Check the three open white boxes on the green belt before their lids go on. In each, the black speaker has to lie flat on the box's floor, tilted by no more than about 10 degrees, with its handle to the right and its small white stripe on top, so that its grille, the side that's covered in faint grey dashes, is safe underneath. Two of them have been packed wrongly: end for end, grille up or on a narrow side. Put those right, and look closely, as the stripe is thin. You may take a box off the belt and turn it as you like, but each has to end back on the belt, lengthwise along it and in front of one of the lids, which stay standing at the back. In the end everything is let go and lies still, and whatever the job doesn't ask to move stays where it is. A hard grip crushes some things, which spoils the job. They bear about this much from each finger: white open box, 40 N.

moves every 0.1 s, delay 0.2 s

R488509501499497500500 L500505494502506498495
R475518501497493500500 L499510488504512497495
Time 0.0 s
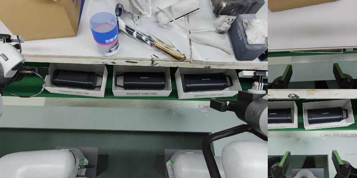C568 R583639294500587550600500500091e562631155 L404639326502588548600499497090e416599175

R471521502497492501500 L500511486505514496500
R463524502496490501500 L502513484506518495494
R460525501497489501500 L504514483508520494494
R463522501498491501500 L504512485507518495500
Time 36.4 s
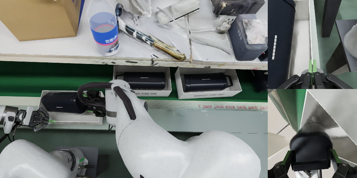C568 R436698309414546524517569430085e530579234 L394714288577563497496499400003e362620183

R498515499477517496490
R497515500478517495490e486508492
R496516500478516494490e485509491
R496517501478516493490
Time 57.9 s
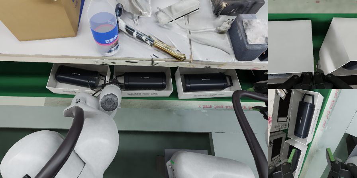C568 R612642297501590543532540414068e565611163 L471715345490580559401495491004e465588231

L516487472505478501496
L514487467505477501496e508540418
L510487466505476502496e501541422
L505487470505477502496
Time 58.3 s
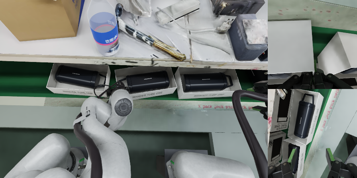C568 R612642297501590543532540414068e565611163 L478715334480581556404495473004e468595213

L502487469504475502496
L501488467504473502496
L501488473503476502496
L505489472503475502496
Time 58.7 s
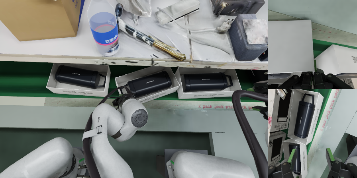C568 R612642297501590543532540414068e565611163 L482714322469580552411495455004e467604196

L508489470503473502496
L505489478503477501496
L509489477503475502496
L512490475502472502496
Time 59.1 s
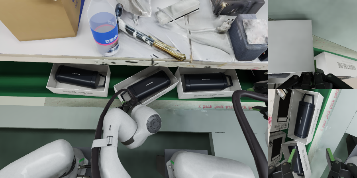C568 R612642297501590543532540414068e565611163 L487714312459579545422495438004e465610188

L518490474502469502496
L523490476501467502496
L526491482501466502496
L528493486500466502496
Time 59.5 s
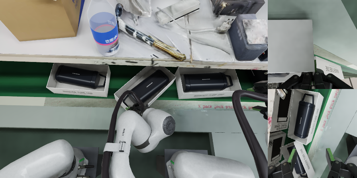C568 R612642297501590543532540414068e565611163 L493714304450579535438496421004e468615187

L530494491500466502496
L532494493499466503496
L534493495499465503496
L535492496499465503496
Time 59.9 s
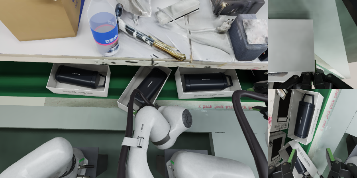C568 R612642297501590543532540414068e565611163 L503714300442579520463496407004e476619194

L533493497500468502496
L530494497500471502495
L522498495501477502495
L516501492502481503495
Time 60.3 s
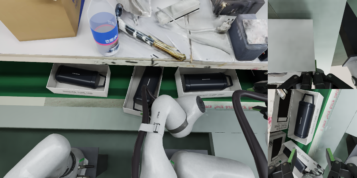C568 R612642297501590543532540414068e565611163 L514715300439579504490497401005e484623205

L508498491502487503529
L503496491501490502529
L500496492500493501528
L503494494499496500519
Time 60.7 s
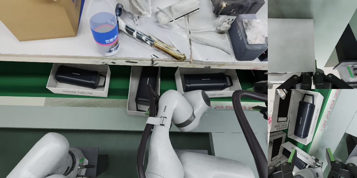C568 R612642297501590543532540414068e565611163 L517717299438578499502500400014e488626210

L506491494498497499510
L507490493498497499500
L507491495
L506491497
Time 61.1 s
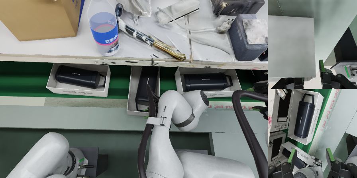C568 R612642297501590543532540414068e565611163 L516717299437577497505500400034e488628211

L504493498
L502496498
L500498498
hold
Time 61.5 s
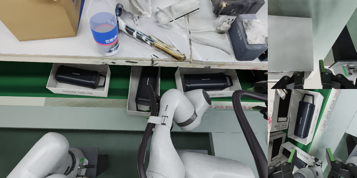C568 R612642297501590543532540414068e565611163 L518715298437578496506500400034e488627211

hold
L497504501501501492500
L496506504502501484500
L491504504503502477500
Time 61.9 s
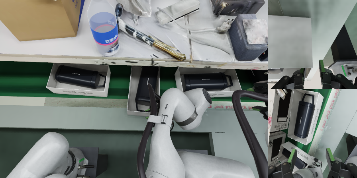C568 R612642297501590543532540414068e565611163 L518715298439579495507499400034e487625211

L485499501503504474500
L480497498502505472500
L478498495502505472500e459451471
L477500495501505473500e460453478
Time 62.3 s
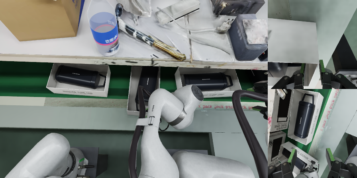C568 R612642297501590543532540414068e565611163 L518716300458591497507500400034e483619206

L478501495501505476500
L480500496501505479500
L483500498501505481500
L485499499502505481500
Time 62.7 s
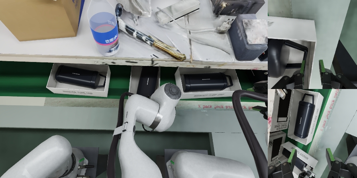C568 R612642297501590543532540414068e565611163 L514716299482598498505499400034e474609201

L485499501502505481500
L487498501503504486500
L489498501503504491500
L493498501503504496500
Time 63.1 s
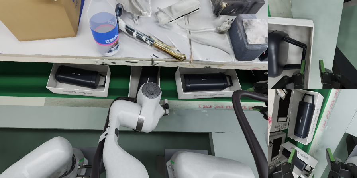C568 R612642297501590543532540414068e565611163 L511716299499600497504497400034e468602200

L496498503503504498500
L496497505504503499500
L496497506504503499500
L496498504503503499500
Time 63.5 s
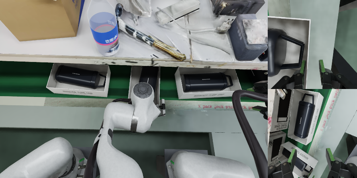C568 R612642297501590543532540414068e565611163 L510716298502600496503496400034e466599201

L496499502502502499500
L498499501
hold
hold
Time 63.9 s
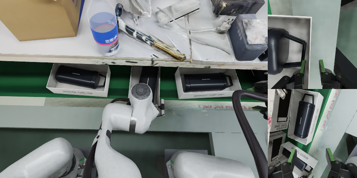C568 R612642297501590543532540414068e565611163 L509716299503600499501499400034e465599200

hold
hold
L496502502500501492500
L492504503500503484500
L486506503499504478496
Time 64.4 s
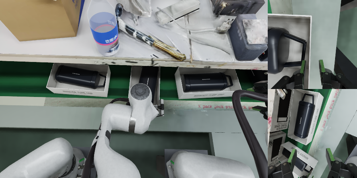C568 R612642297501590543532540414068e565611163 L510715299505600499500499400034e464598201

L482507501498505475500
L483507499497506474493
L485506498497506473500
L492504498497504480487e477466547
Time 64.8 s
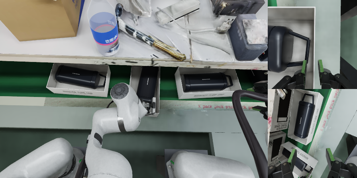C568 R612642297501590543532540414068e565611163 L505717302527596500496501400029e461592206

L497501499498502487490e482476536
L503499499498501493492
L507498500499501496500
L506498501
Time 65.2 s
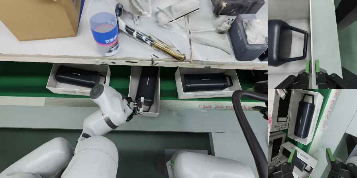C568 R612642297501590543532540414068e565611163 L501719301542591496493499400016e456585215

L504498503
L503498504
L503498504
L503499503
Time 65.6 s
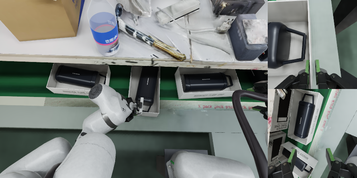C568 R612642297501590543532540414068e565611163 L502718301544590495492499400016e455583217

L502500501
hold
L500501499499500501484
L500501499499500501484
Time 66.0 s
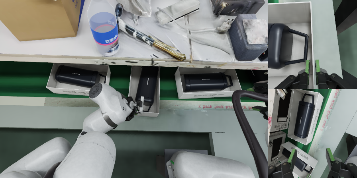C568 R612642297501590543532540414068e565611163 L503718302544590496492499400016e455583217

L500501499499500501487
hold
hold
hold
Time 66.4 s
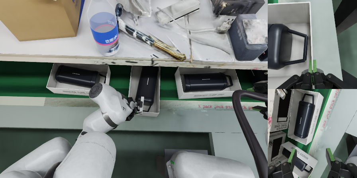C568 R612642297501590543532540414068e565611163 L503718301544590495492499400004e455583218

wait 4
L500491502498500501496
L500480505496500501496
L504478504495497501496
L510477503495493499496
L518483499497488499496
L524487496498484499496
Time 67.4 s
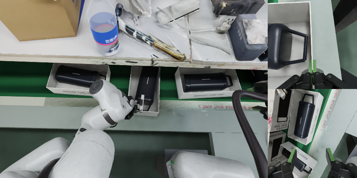C568 R612642297501590543532540414068e565611163 L503715302543590493493495400004e454583217

L530489496499479499496
L534491497501476500496
L536493499502473500496
L535494503503472501496
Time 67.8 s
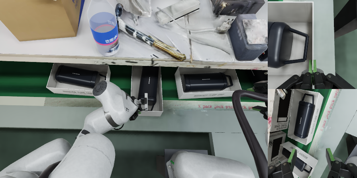C568 R612642297501590543532540414068e565611163 L510713300544589495507491401004e453583215

L533494509503471501496e513520470
L531493513504470501496e516522472
L529493519504469501496
L528493523504468501496
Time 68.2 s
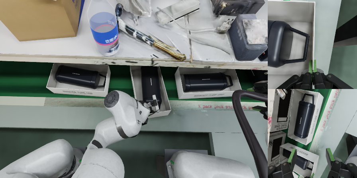C568 R612642297501590543532540414068e565611163 L522714296544590504528490405004e455586209

L528493529505469501496
L527493533505469501496
L525494538505469501496
L524494542505469502496
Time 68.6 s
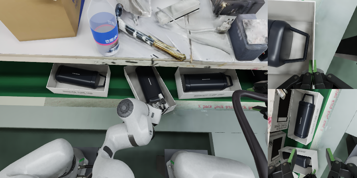C568 R612642297501590543532540414068e565611163 L532713298541590514552489415004e460591206

L523494547505469502496
L523494551506469502496
L522495556506469502496
L521495559506470502496
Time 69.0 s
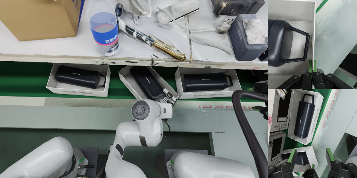C568 R612642297501590543532540414068e565611163 L540713305535591523572490431004e468599204

L520495561506471502496e538548504
L519495561506473502496
L514494549505479501496
L512494546505479501496
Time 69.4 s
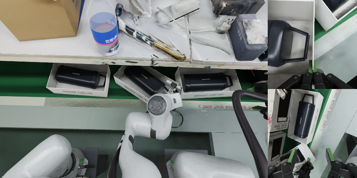C568 R612642297501590543532540414068e565611163 L547713319526591532587491452004e477609206

L510493545505477501496
L507493545505474501496
L505492547505473501496
L501490544505475501496
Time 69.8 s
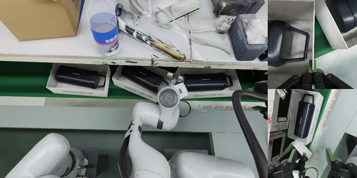C568 R612642297501590543532540414068e565611163 L551714329519591536595492470004e484617210

L499487540505477501496
L499486530505483501496
L499486523504486502496
L500487518504488502496
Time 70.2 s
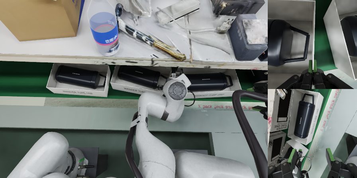C568 R612642297501590543532540414068e565611163 L551716340511591540599492490004e489625215

L501490513504490502496
L501493510504493501496
L502495507504494501496
L502495506504495500496
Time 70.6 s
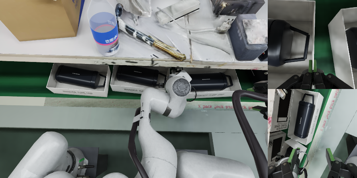C568 R612642297501590543532540414068e565611163 L551717343507591541600494496004e491629217

L503497505504495500496
L503498505503495499496
L503498505503495499496
L503496505503495498496
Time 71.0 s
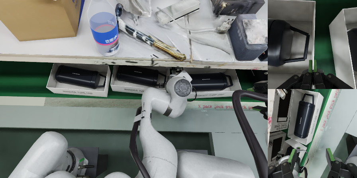C568 R612642297501590543532540414068e565611163 L552718344506591541600495497004e491631217

L503496504503495498496
L503496504503496499496
L503496504503496499496
L503496504503496499496
L503496504503496499496
L503496504502497499496
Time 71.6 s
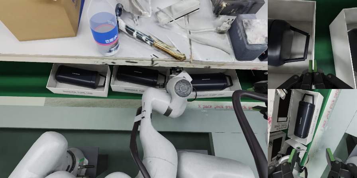C568 R612642297501590543532540414068e565611163 L552718344506591542600494498004e492631217

L503496503502497499496
L503496502
L502496500
L502497499
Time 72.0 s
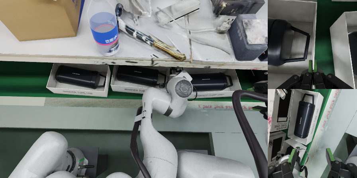C568 R612642297501590543532540414068e565611163 L552718345505590543600494501004e492633217

L502497499
L502497498
L502497498
L501497498
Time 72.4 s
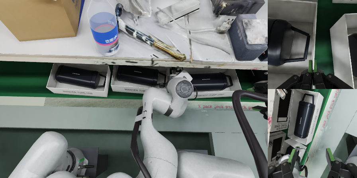C568 R612642297501590543532540414068e565611163 L552718345505590544600494502004e492633217

L501497498
L501497498
L501497498
L501497498
L500498499
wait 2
L498500500
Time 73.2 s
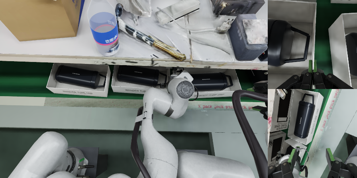C568 R612642297501590543532540414068e565611163 L553717345505590544600493501004e492633216

L498500500
L498500500
L498500500
L498500500
L498500500
L498502500500501499496
L498504500500501497496
L498504500500501497530
L498504500500501497530
L498504500500501498529
L497506498499501499520
